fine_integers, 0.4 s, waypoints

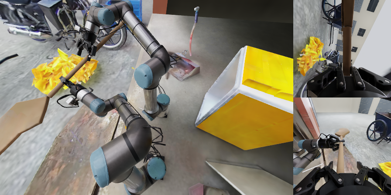R 566 -271 755, 32 66 -68, 90 -43 1, 87. L 639 -114 712, 89 -45 8, 2 21 98, 27. Camera 63 264 1239, 8 -53 -85, -99 -16 0
56577,-27102,75452,-21555,-13628,-9493,8744,63886,-11361,71191,12174,9329,7263,2669

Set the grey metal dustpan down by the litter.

50583,-37281,88968,-26392,-13516,-11649,8753,63884,-11350,71198,12172,9330,7264,0
